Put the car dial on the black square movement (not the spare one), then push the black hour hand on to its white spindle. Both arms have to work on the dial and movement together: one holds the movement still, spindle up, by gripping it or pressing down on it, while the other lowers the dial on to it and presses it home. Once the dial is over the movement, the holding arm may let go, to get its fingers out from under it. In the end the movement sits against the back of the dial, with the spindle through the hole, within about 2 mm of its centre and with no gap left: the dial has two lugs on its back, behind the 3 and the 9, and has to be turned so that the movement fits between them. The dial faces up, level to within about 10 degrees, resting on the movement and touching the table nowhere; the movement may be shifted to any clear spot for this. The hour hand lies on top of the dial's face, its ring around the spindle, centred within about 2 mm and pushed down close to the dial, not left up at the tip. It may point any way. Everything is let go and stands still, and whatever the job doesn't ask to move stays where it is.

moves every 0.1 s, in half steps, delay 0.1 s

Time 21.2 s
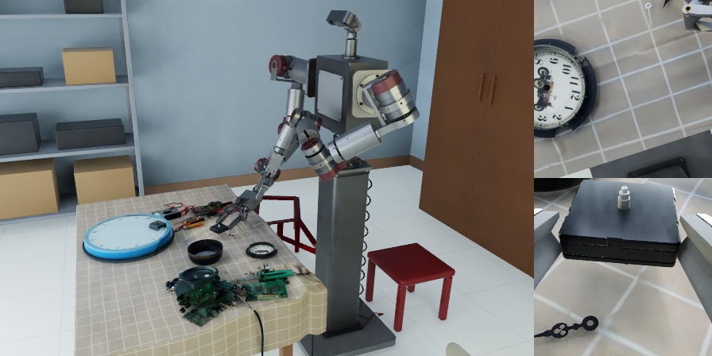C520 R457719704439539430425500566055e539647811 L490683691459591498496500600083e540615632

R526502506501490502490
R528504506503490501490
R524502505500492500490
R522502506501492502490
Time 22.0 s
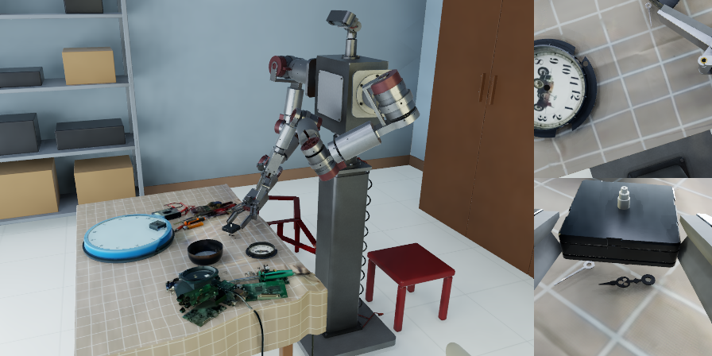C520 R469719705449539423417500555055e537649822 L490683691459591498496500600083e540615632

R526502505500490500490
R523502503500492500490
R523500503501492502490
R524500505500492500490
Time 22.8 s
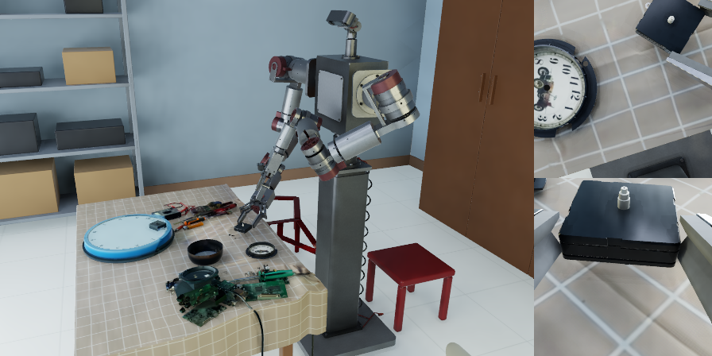C520 R482720707460539417410501544055e534649831 L490683691459591498496500600083e540615632

R524502505503492501490
R521500504500494500490
R523500503500492500490
R526500505500490500490
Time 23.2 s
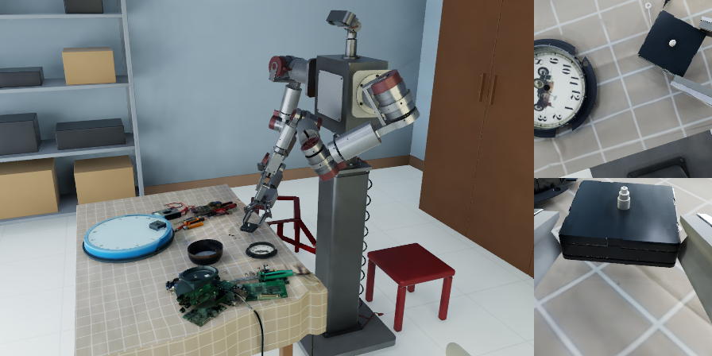C520 R487720708465539415408500538055e532648835 L490683691459591498496500600083e540615632

R526502505501490502490
R519500505501492502490
R519500503500494500490
R516500502500494500490
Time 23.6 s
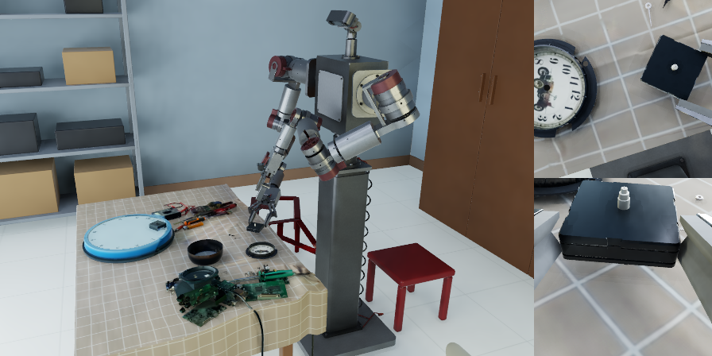C520 R492720709469539413406500533055e530648838 L490683691459591498496500600083e540615632

R516500502
R507500501
R502504499500498500490
R504510500500496500490
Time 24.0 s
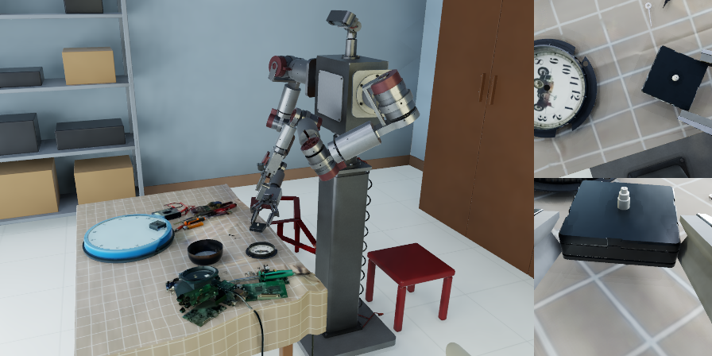C520 R495720709472539412405500530055e529648839 L490683691459591498496500600083e540615632

R506510500
R504508500
R504508500500498500490
R504508500
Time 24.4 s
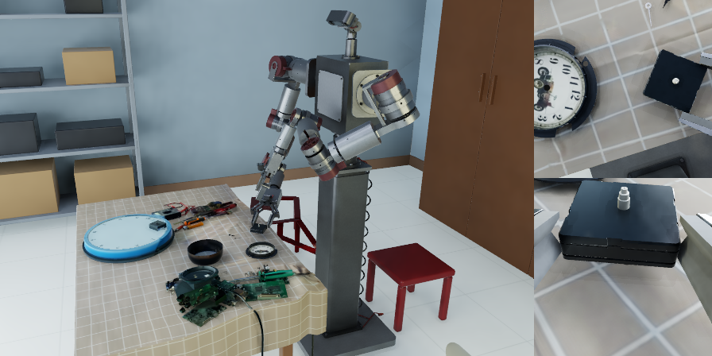C520 R495722710473539412404500529055e529648838 L490683691459591498496500600083e540615632

R502506499
R502506499500498500490
R502506499
R500504500
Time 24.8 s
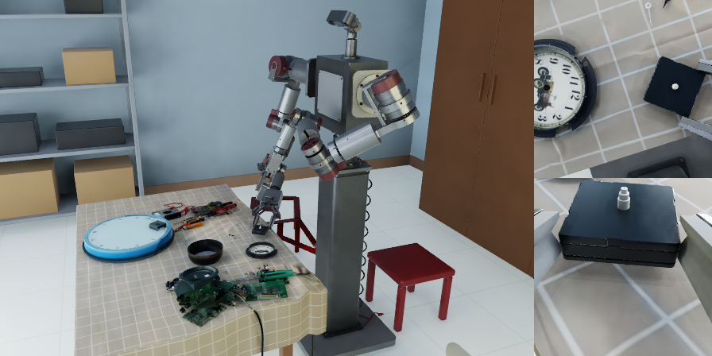C520 R496724710475539412404500528055e529648838 L490683691459591498496500600083e540615632

R502504499
R502504499
hold
R500502500
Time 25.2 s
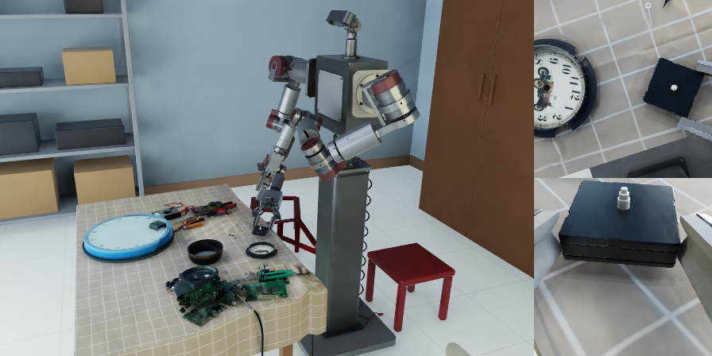C520 R497724710475539412404500528055e529648837 L490683691459591498496500600083e540615632

R500504500
R498504501
R497504499
R497504499
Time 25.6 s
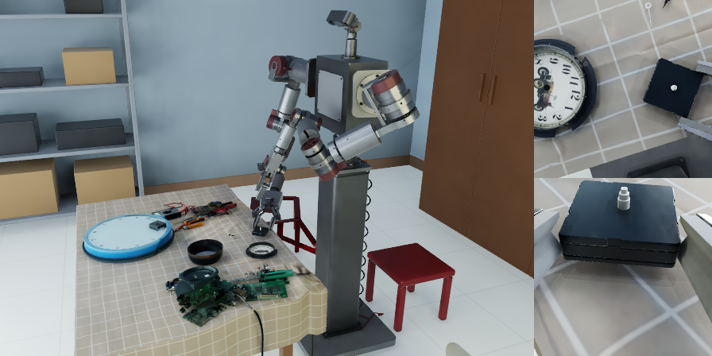C520 R497725710475539412404500528055e530648836 L490683691459591498496500600083e540615632

R500504500
R500504500
R499504498
R499504498
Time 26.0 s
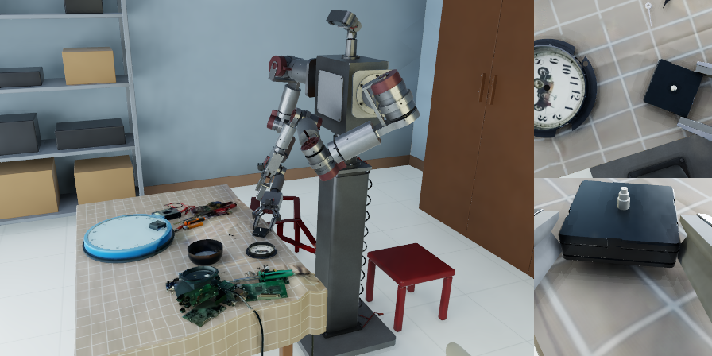C520 R497726710475539412404500528055e530648836 L490683691459591498496500600083e540615632

hold
hold
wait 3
R498502501
R500504500
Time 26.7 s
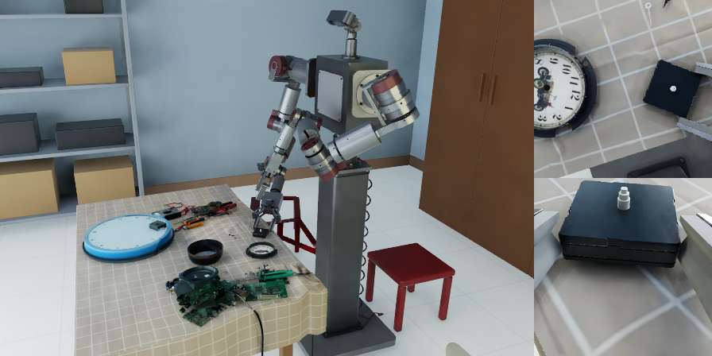C520 R497727710475539412404500528055e530649835 L490683691459591498496500600083e540615632

R500504500
R500504500
R500500500
hold
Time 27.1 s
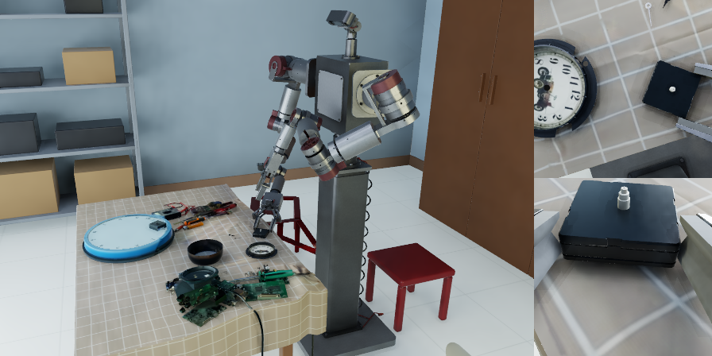C520 R497727710475539411404500528055e530649835 L490683691459591498496500600083e540615632

hold
hold
hold
L499510492502504499460
L499518483501508497460
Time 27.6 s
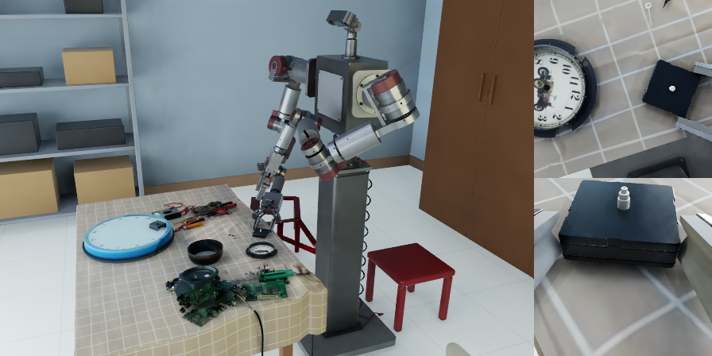C520 R497727710474539412404500528055e530649835 L490683691459591499497500600078e540615631

L500522478499508498460
L500522478500508500473
L500522478499508498487e496498465
L499522477499508498500e494496466
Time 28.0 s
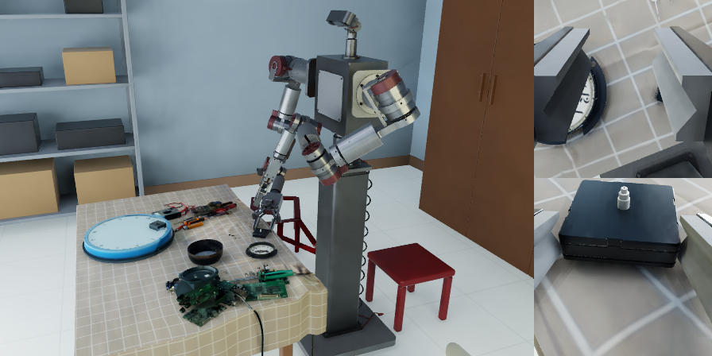C520 R497727710474539412404500528055e530649835 L491688687460592502504500600027e540617624

L498516479500508500500
L498518479500508500500
L498520479499508498500
L499522477499508498500
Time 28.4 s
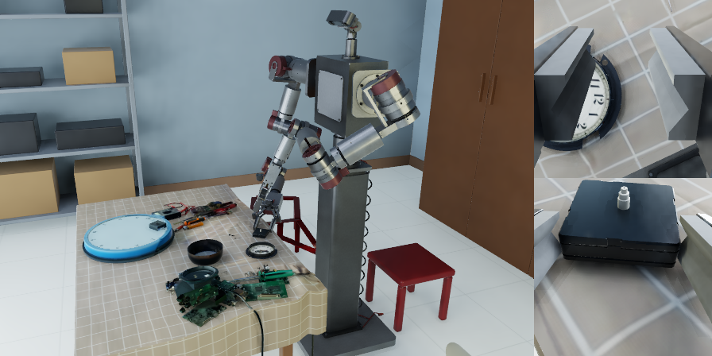C520 R497727710474539412404500528055e530649835 L490691683461592504510500599027e540617618

L500522478500508500500
L502522478499508498500
L502522478499508498500
L499520481500506500500
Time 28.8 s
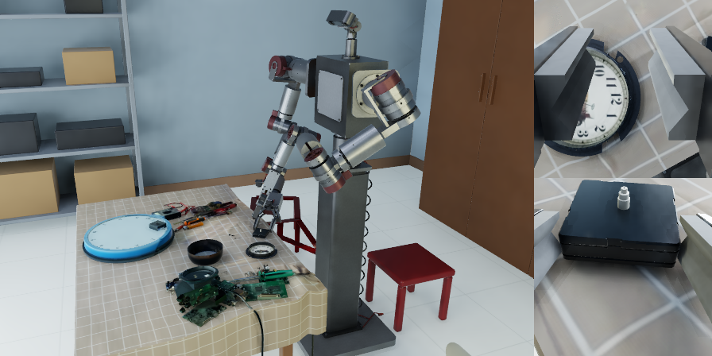C520 R497727710474539412404500528055e530649835 L490696679462592507518500598027e542619612

L501520480499506498500
L500520478499508498500
L500520478499508498500
L500522478499508498500
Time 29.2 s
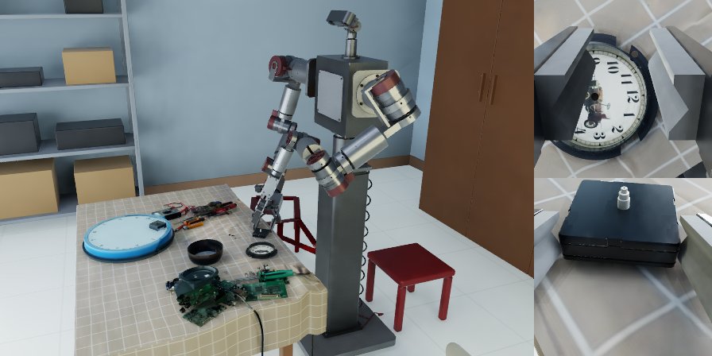C520 R497727710474539412404500528055e530649835 L490700675463593509524500597027e543619607

L500522478500508500500
L502520478500508500500
L500518478499506498500
L499520481499506498500
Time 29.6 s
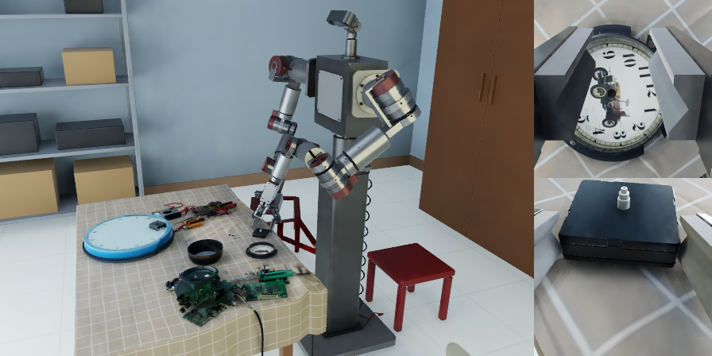C520 R497727710474539412404500528055e530649835 L490704672464593511529500596027e545620602

L501520480499508498500
L502522478499508498500
L500522478500508500500
L500520478500508500500
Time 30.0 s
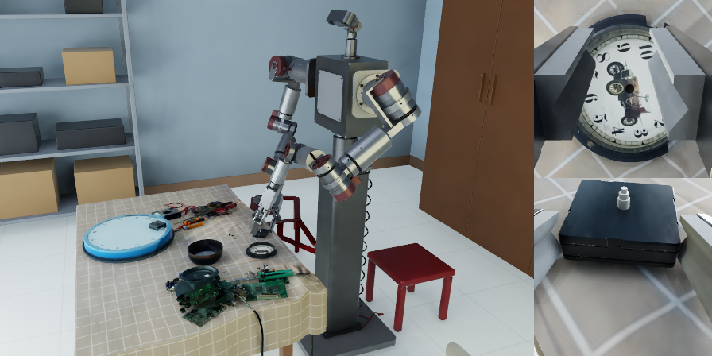C520 R497727710474539412404500528055e530649835 L490708668466593513536500593027e546620598

L500520478499508498500
L501518480499506498500
L502512488
L500510489500504500500
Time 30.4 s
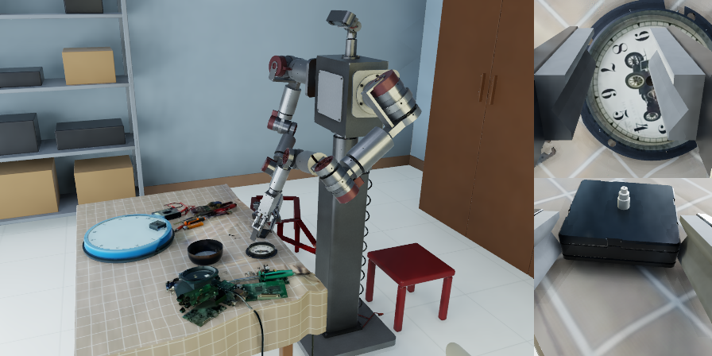C520 R497727710474539412404500528055e530649835 L490712664467593514540500591027e548620594

L500512489500506500500
L501512487499504498500
L502512488499504498500
L500510489e510506494
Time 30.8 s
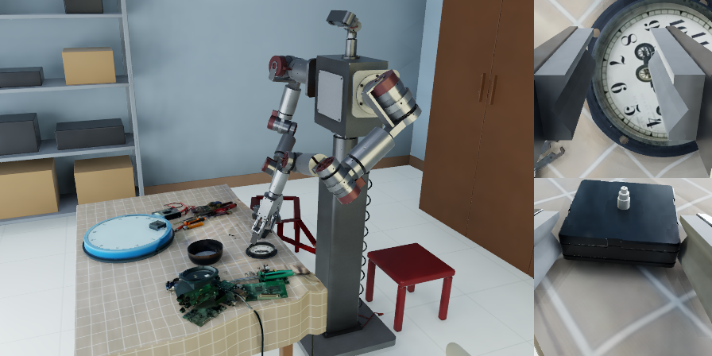C520 R497727710474539412404500528055e530649835 L490714662468594515544500590027e548620593

L500510489500504500500e510508494
L501510493
L501508491501502497500
L500506494
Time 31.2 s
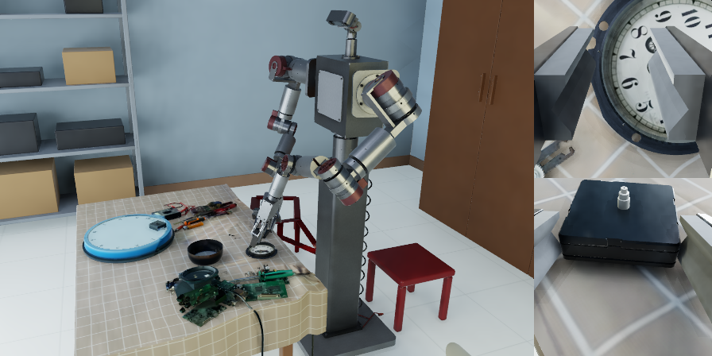C520 R497727710474539412404500528055e530649835 L491717660470594516547500588027e550620592

L500506494500502500500
L500504496
L500504494
L500504496500502500500
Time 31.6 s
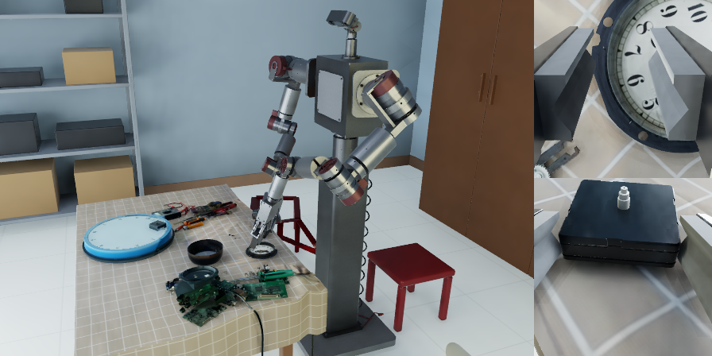C520 R497727710474539412404500528055e530649835 L490717659470594517548499588027e550620591

L500506496
L498504494
L500504496500502500500
L500506496
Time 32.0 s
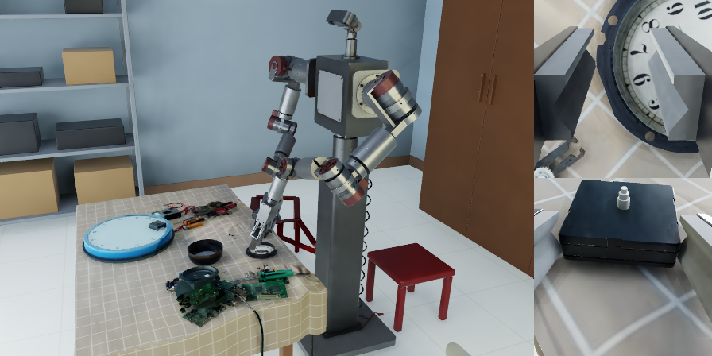C520 R497727710474539412404500528055e530649835 L490718658470594517549500587027e550620590

L500506496500502500500
L500504496
L500504496499502498500
L502504495
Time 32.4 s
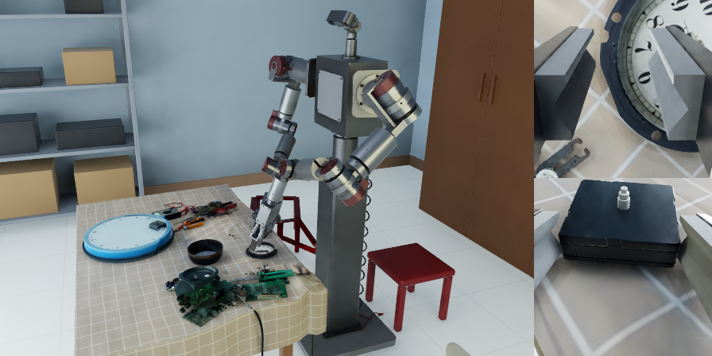C520 R497727710474539412404500528055e530649835 L490719657471594518550500586027e551620590

L498502496
hold
hold
hold
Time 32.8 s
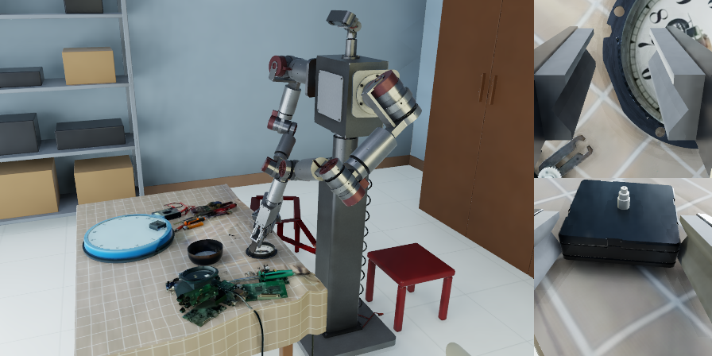C520 R497727710474539412404500528055e530649835 L490719657471594518550499586027e550620589

hold
L500504500
L500510500
L500510500500502500500
L500510500
L499508498
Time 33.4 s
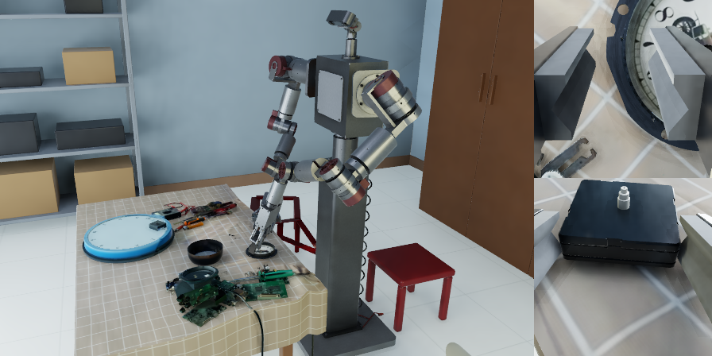C520 R497727710474539412404500528055e530649835 L490721656471594518551500586027e551620590

L500508500
L500508500
L500506500
L500504500
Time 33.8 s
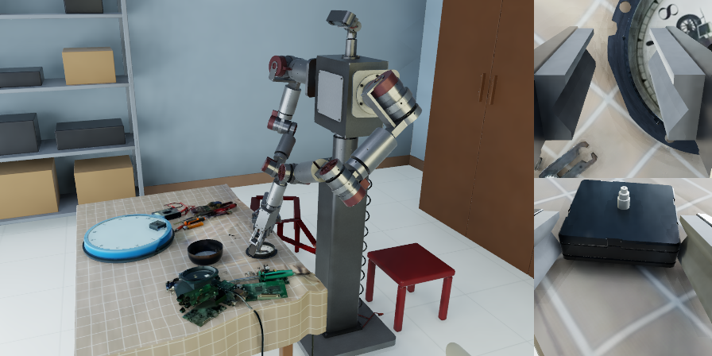C520 R497727710474539412404500528055e530649835 L490723656471594518551500586027e551621590

L501504502
L500506500
L500506500
L500506500
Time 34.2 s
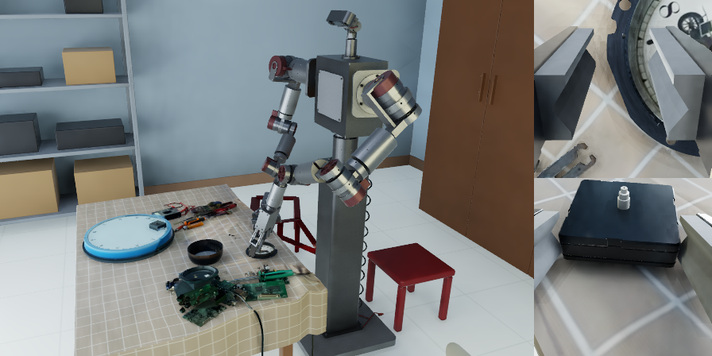C520 R497727710474539412404500528055e530649835 L490724656471594518551500586027e551621590

L501506502
L503504501
L500504500
L500506500
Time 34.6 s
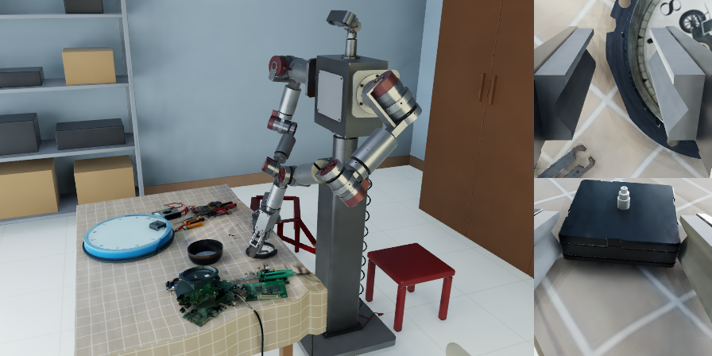C520 R497727710474539412404500528055e530649835 L490725656471594518551500586027e551621591

L500506500
L501502502499500503474
L500500500499500503474
L502502499500500500486
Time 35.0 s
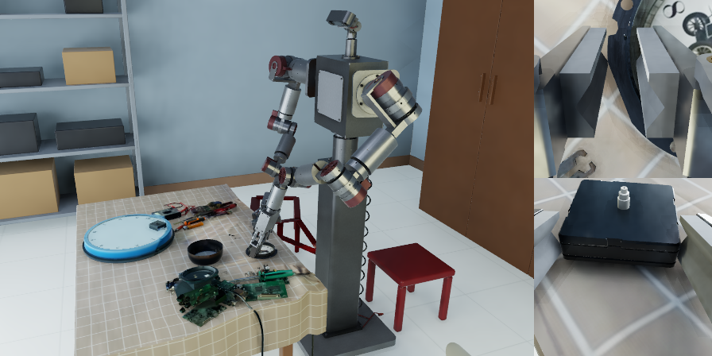C520 R497727710474539412404500528055e530649835 L489725656470594518551500586003e551622591

hold
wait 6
L501496502
L501492502
L499452503
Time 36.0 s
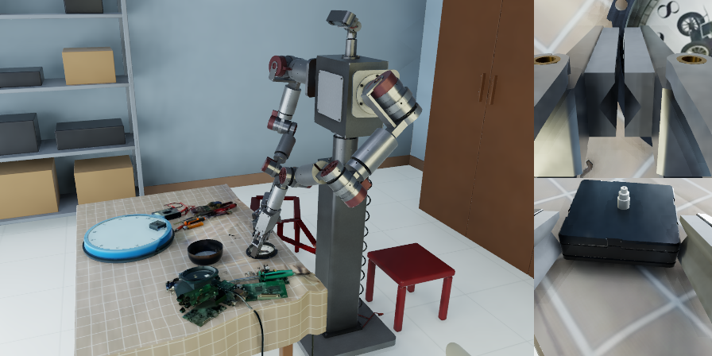C520 R497727710474539412404500528055e530649835 L490725657470594518551500586003e551621590

L498412505
L492438512500502500498
L491476521500504500498
L496490528501504502498
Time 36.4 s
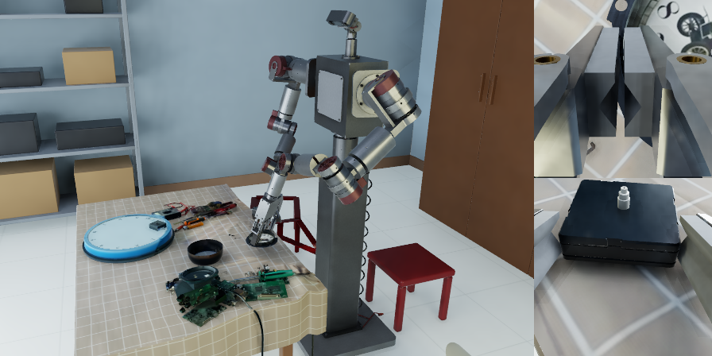C520 R497727710474539412404500528055e530649835 L490714658471594518552500586003e549618589

L497490529
L496492528500504500498
L496490528
L497492525500504500498
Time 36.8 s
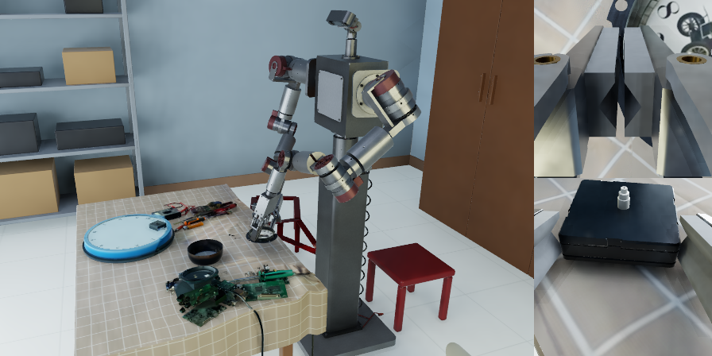C520 R497727710474539412404500528055e530649835 L489712665471594519554500584003e546618593

L496496528
L496498528500504500498e497508525
L497498529e497510525
L500500530500502500498
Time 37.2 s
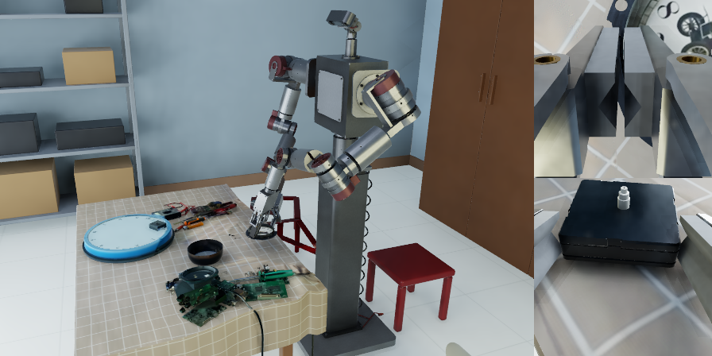C520 R497727710474539412404500528055e530649835 L488711669471594519557500582003e545618597

L498498531500504500498
L498498531
L498498531500504500498
L498500520
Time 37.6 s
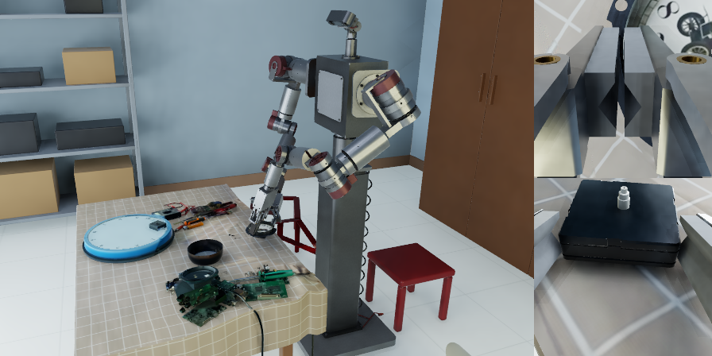C520 R497727710474539412404500528055e530649835 L488711675472594520558500581003e543618602

L497500519500502500498
L497500525500504500498
L498498531
L496498528502504499498
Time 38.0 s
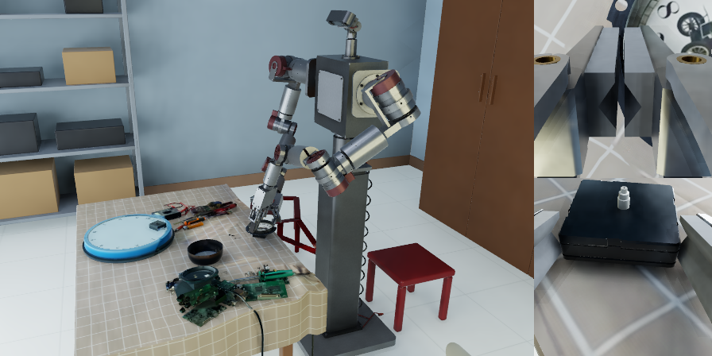C520 R497727710474539412404500528055e530649835 L488711680472594520560501580003e542618606

L497498525
L497498523501502502498
L498498522
L499500520500502500498
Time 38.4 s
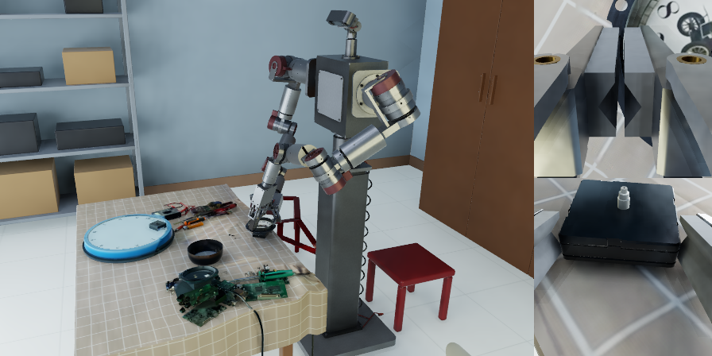C520 R497727710474539412404500528055e530649835 L487711685473594521562500579003e541618610

L498500512
L498498512
L498500512500502500498
L499500513
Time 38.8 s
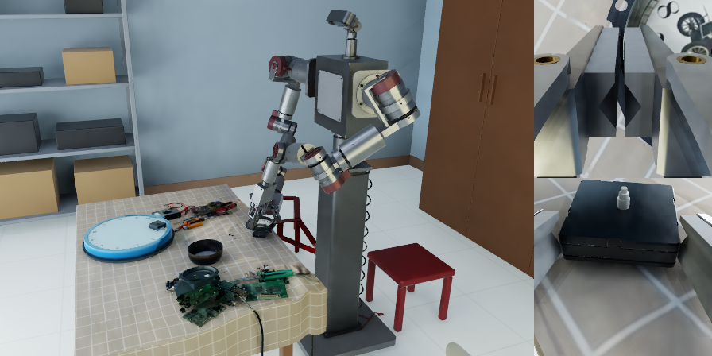C520 R497727710474539412404500528055e530649835 L487711687473594521563500578003e540617613

L499500513
L498498512500502500498
L498498510
L498500510
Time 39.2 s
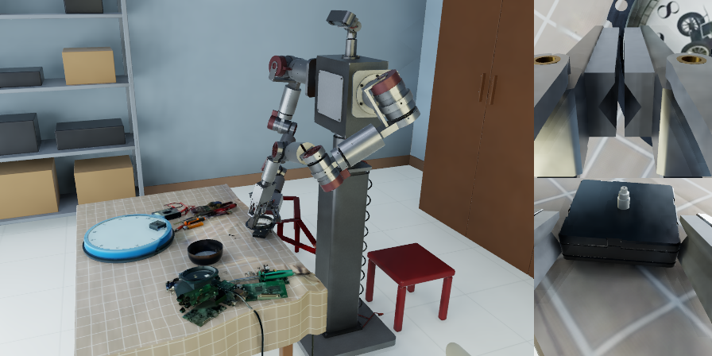C520 R497727710474539412404500528055e530649835 L486711690473594522563500577003e540617615

L499500509
L499500509500502500498
L499500507
L498498505
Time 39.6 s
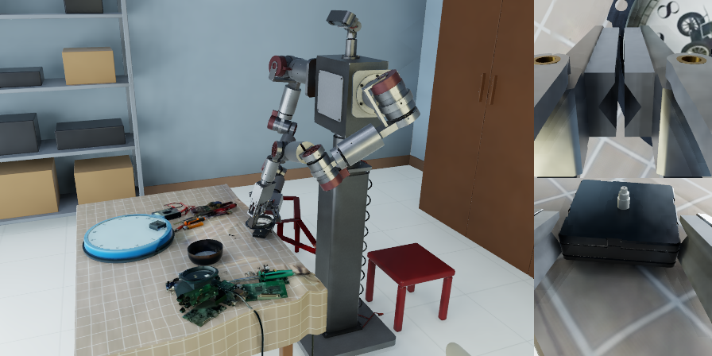C520 R497727710474539412404500528055e530649835 L486712692474594522564500577003e540617617

L500498506
L500500506
L500502504
L499504503
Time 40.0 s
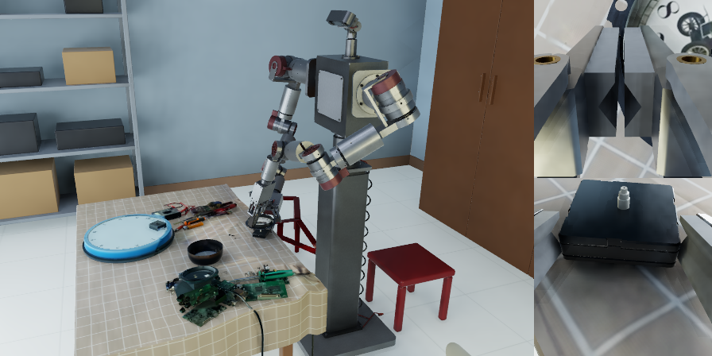C520 R497727710474539412404500528055e530649835 L486711692474594522564500577003e539617618

L498506501
L500506500
L501506502
L501506502500502500498
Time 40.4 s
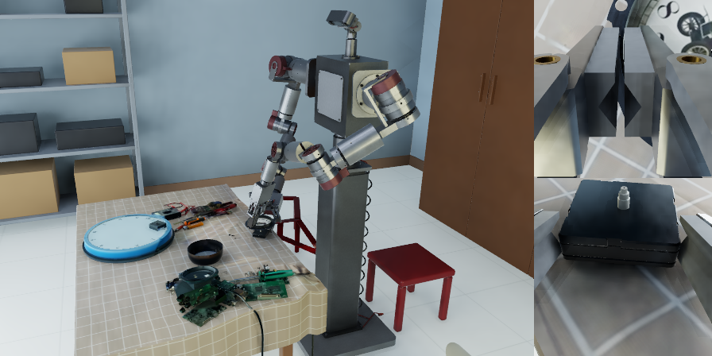C520 R497727710474539412404500528055e530649835 L486713693474594522564500577003e540617618

hold
hold
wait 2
L500504506
L503508512
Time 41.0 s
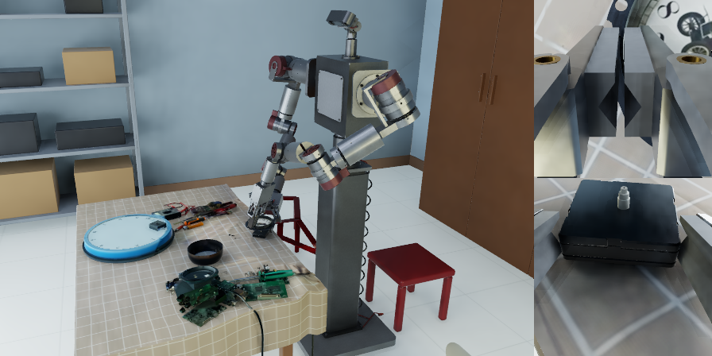C520 R497727710474539412404500528055e530649835 L486713693474594522565500576003e540617619

L504510516498500501498
L505510517496502500498
L503504512
L502500506
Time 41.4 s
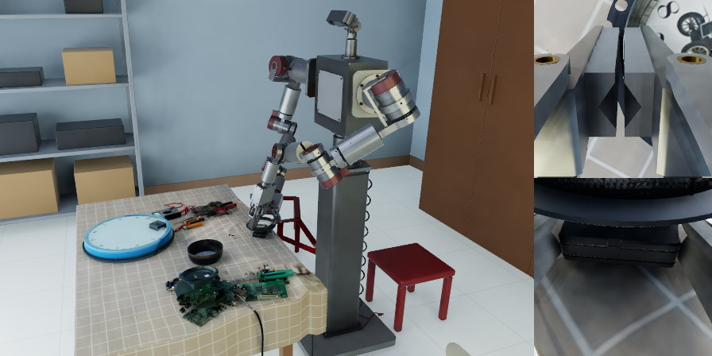C520 R497727710474539412404500528055e530649835 L487715697474594521565501576003e540617623

hold
hold
R500500500500500500521
R500502500500500500521
